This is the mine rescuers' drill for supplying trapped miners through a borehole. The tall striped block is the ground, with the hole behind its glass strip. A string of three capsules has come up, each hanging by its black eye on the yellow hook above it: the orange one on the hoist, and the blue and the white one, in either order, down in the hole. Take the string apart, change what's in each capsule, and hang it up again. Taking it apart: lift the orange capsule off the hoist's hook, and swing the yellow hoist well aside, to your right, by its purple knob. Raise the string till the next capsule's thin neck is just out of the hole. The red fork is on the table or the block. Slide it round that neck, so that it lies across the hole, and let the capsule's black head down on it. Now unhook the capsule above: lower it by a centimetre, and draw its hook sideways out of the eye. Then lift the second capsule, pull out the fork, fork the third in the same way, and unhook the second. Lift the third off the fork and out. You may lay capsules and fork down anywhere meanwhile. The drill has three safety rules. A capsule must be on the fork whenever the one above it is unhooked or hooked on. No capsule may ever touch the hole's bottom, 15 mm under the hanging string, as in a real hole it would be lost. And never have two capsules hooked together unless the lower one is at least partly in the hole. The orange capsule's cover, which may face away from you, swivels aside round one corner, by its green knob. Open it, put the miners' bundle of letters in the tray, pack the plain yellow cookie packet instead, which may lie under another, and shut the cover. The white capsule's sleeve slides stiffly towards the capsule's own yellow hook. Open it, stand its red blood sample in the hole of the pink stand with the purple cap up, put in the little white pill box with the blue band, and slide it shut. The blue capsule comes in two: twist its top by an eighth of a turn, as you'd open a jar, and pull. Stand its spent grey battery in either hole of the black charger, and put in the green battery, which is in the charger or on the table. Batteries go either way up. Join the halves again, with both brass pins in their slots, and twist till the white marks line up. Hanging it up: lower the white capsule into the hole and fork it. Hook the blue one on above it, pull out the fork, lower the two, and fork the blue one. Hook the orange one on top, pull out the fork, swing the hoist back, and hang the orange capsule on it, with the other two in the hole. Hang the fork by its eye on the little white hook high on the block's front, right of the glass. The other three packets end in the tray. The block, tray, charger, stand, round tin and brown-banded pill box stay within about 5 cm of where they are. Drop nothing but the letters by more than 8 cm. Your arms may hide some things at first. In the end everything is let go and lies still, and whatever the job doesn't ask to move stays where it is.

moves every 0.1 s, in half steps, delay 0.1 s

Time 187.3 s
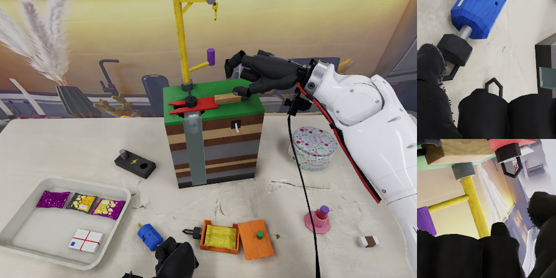C546 R509580369411542485533538414028e582594274 L471654304460582541571499571037e392586257

L483534518
L485530519
L486528517500498500500
L492516509
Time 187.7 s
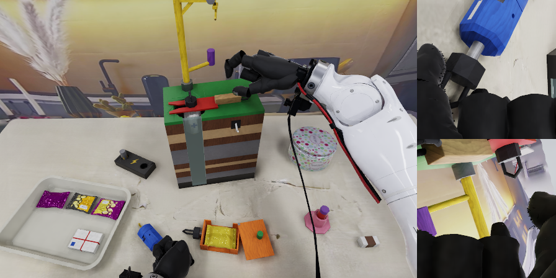C546 R509580369411542485533538414028e582594274 L467661308459582540570500571037e391586257

L497506503
hold
hold
L499502498500500500462
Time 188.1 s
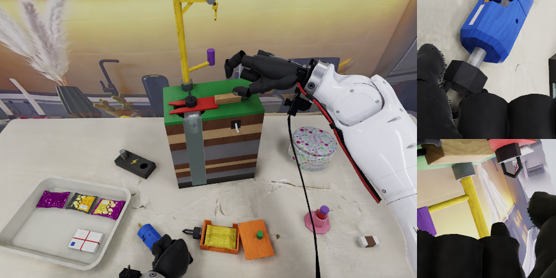C546 R509580369411542485533538414028e582594274 L467662309459582540570500572037e392586257

L499502498500500500462
L501500497500500500480
L501500497500500500480
L501502497500500500480
L501502497
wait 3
L500474500
L501448502499498498490
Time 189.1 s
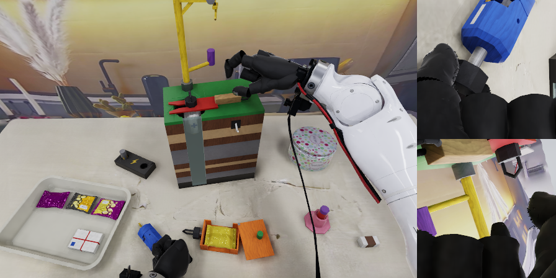C546 R509580369411542485533538414028e582594274 L467661308459582540570500572024e391585257

L515418520497488484490
L528404535495478472490
L539386551497470463490
L545380555495466458490
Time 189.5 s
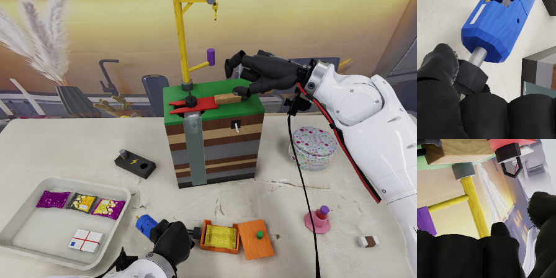C546 R509580369411542485533538414028e582594274 L470646312465588532560495580024e390583259

L548374560496466455490e521512521
L546376561496466455490e529518525
L543378558496464453490
L541378558496466455490
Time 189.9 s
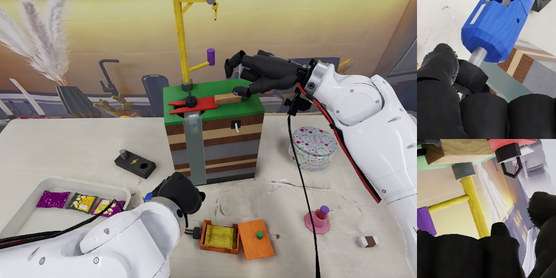C546 R509580369411542485533538414028e582594274 L479623322489597520534485593024e395585264

L540376561496468455490
L539378563494466456490
L534378567494468454490
L532380568496472453490
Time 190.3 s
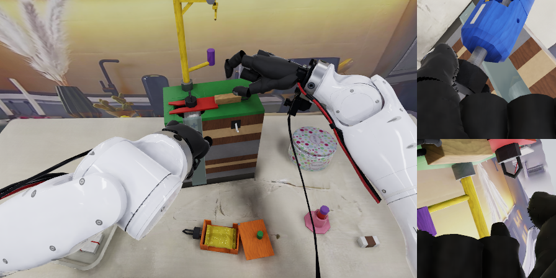C546 R509580369411542485533538414028e582594274 L488600333517598514505485599024e405586274

L525384574496474453490
L522386577493478452490
L510392585495484451490
L504396593499490450490
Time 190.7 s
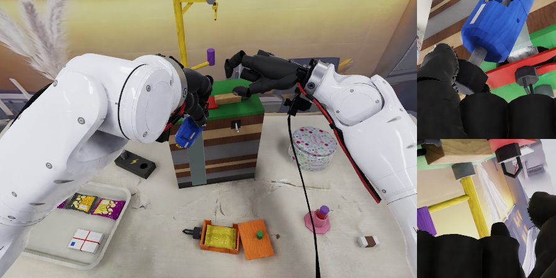C546 R509580369411542485533538414028e582594274 L494577348547587514485492599024e416584283

L491406599500498452490e526496515
L482412604501502451490e528496514
L476436591502502460490
L483462572502502466490
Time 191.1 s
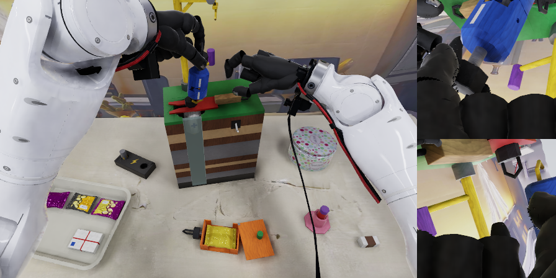C546 R509580369411542485533538414028e582594274 L493559367573567513484498599024e422584286

L490500541500500481490
L495532512
L502526499
L502508499
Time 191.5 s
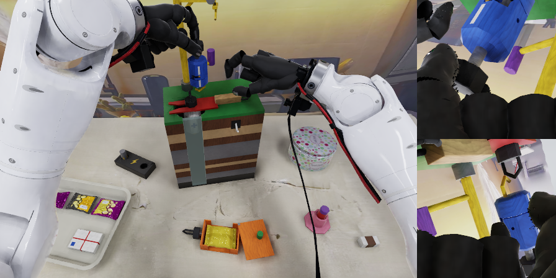C546 R509580369411542485533538414028e582594274 L492560374581558513484500599024e425587285

hold
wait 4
L498508501496502501490
L496516501492502502490
L485512500
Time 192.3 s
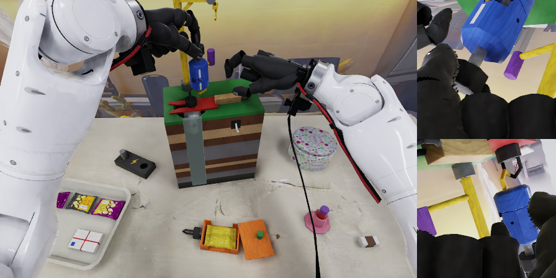C546 R509580369411542485533538414028e582594274 L492562374581558511485502599024e425587285

L479502500
L475500500
L474500498
L480492498
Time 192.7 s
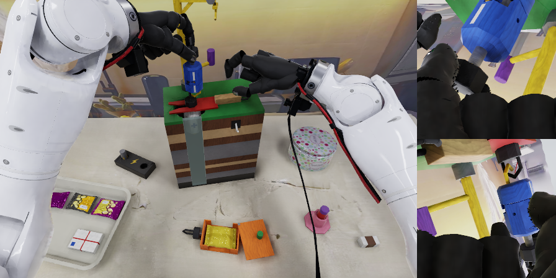C546 R509580369411542485533538414028e582594274 L488563374580559510485503599024e423587284

L489482499
L496474499
L496472501
L496484501
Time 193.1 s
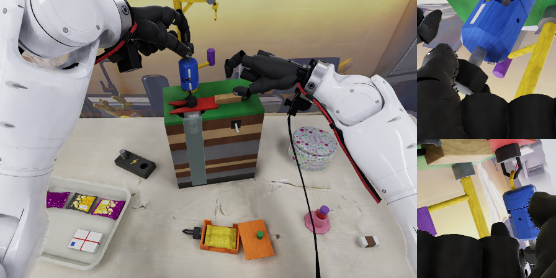C546 R509580369411542485533538414028e582594274 L487560373580559510485503599024e422586285

L496492501
L496498501
L496498501
L496498501
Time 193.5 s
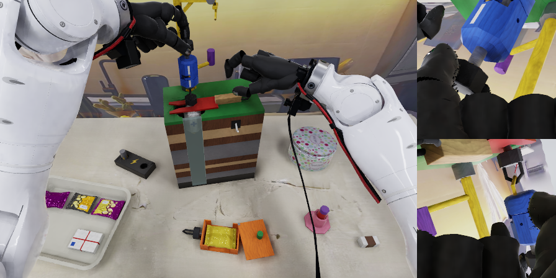C546 R509580369411542485533538414028e582594274 L486559373580559510485503599024e422585286

L496498501
L496498501
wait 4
R502506506496506487500
R501512510494512475500
R500514513492516461500
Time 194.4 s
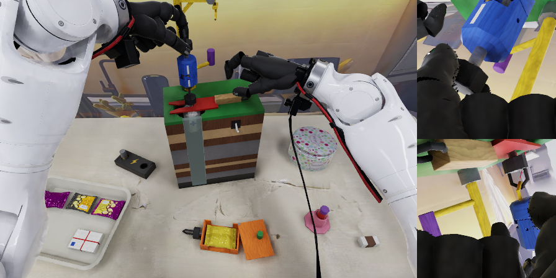C546 R510581370413547487532534411028e583594274 L486558373580559510485503599024e422585286

R498518513489520451500
R496516514488520449500
R496516514488520449500
R496514514489520451500
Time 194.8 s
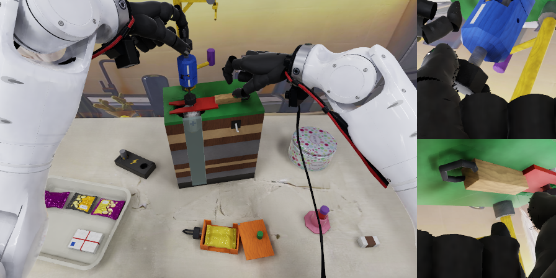C546 R510587374433574493526514404028e585589278 L486558373580559510485503599024e422585286

R493512513489518453500
R488518508494512466500
R485524507497508478500
R487534500496504489500
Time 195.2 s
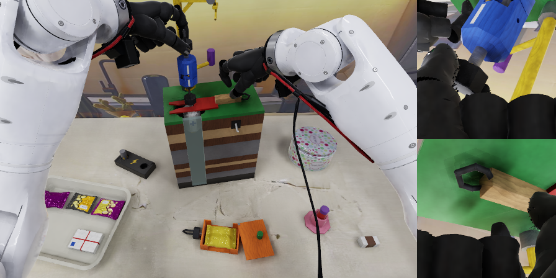C546 R509590376455589494516502401028e582584285 L486558373580559510485503599024e422585286

R484532497
R491522499
R497512499
hold
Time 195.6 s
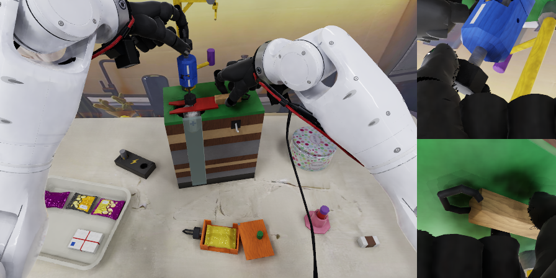C546 R507595376458591493516500401028e580584286 L486558373580559510485503599024e422585286

hold
hold
R500500500500502500471
R500500500500502500471
R499500498500500500489
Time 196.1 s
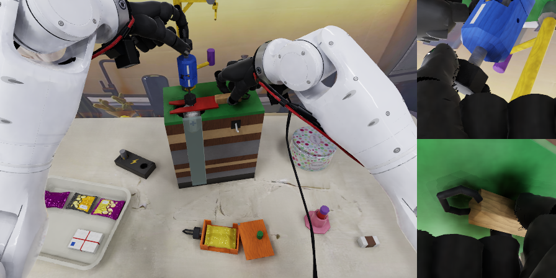C546 R507595376458591494515500401015e580584285 L486558373580559510485503599024e422585286

R499500498500500500489
R500500500500500500489
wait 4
R524498503
R549496508500498500490
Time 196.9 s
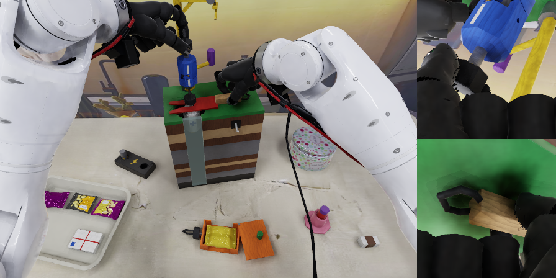C546 R508595376458591494515500401015e581584285 L486558373580559510485503599024e422585286

R575498512
R584498513
R575500512
R562498510
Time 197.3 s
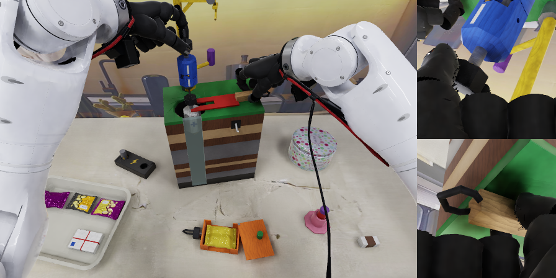C546 R521595378458591493516500401015e586583283 L486558373580559510485503599024e422585286

R533500504
R511500503
hold
hold
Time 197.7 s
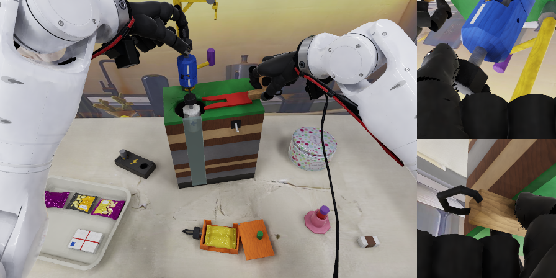C546 R528595379458591494516500401015e589582282 L486558373580559510485503599024e422585286

hold
L500524500
L500550500
L499574498
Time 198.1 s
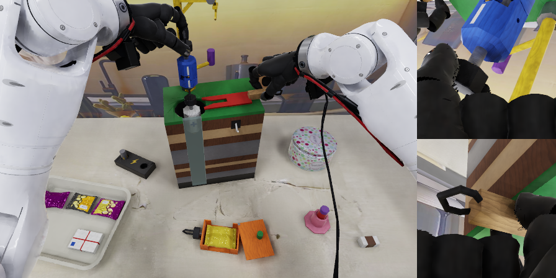C546 R528595379458591494516500401015e589582282 L486561374580559511485503599024e422586284

L499578498
L499580498
L502580499
L502580499
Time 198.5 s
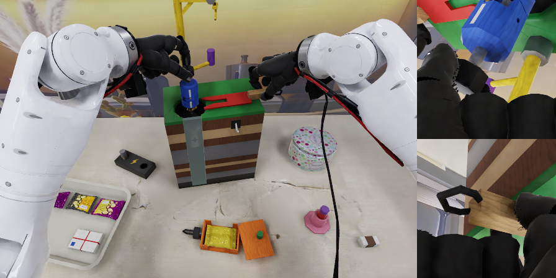C546 R527595379458591494516500401015e589582282 L486575374580558511485502599024e422593277

L501582497
L501570497
L501558497
L501530497
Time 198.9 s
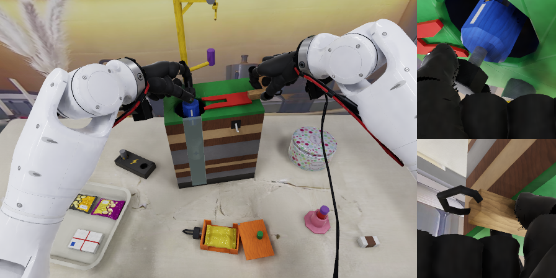C546 R527595379458591494516500401015e589582282 L485589374580558511485503599024e422598271

L501514497
hold
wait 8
R476500497498502501490
R450500495494504502490
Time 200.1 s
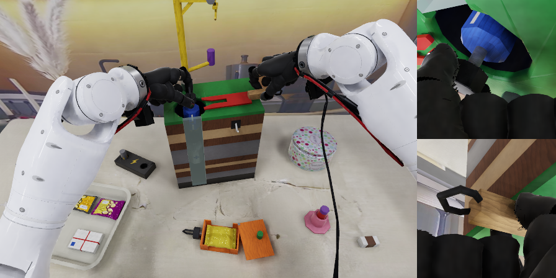C546 R527595379458590494515500401015e588582282 L486592374580559510485503599024e422599270

R434500489
R434496489
R443498491
R454498494
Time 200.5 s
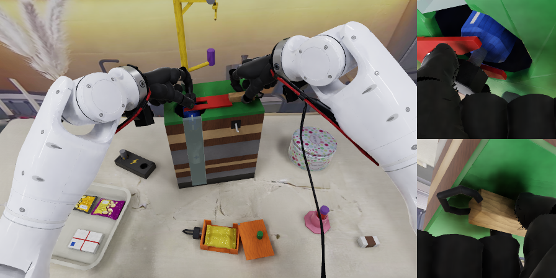C546 R514595377457590492514498401015e583584284 L486592374580559510485503599024e422599270

R465500494
R472502496501502497490
R485502498
R496500499
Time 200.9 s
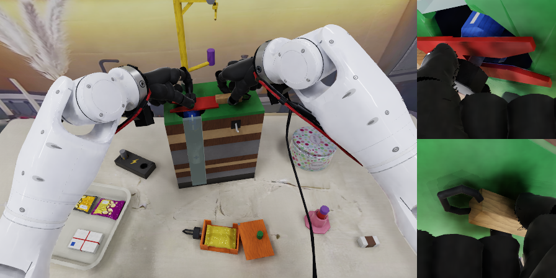C546 R507596376457590493514498401015e579585286 L486592374580559510485503599024e422599270

hold
hold
L500508500
L500518500
L501516497
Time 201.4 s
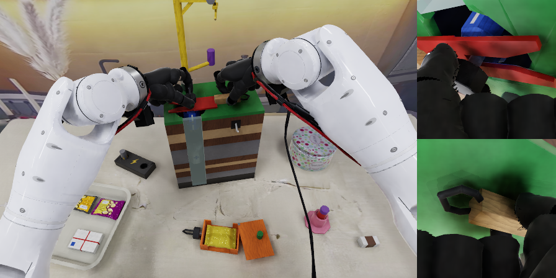C546 R507596376458590493514498401015e579585286 L486593374580559511485503599024e422599269

L501508497
L502504499
L502504499
L502504499
L499504498
L499504498
L502504499
L502504499
hold
L499504498
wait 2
R500500500500500500517 L499504498498500501514
R500500500500500500517 L499504498498500501512
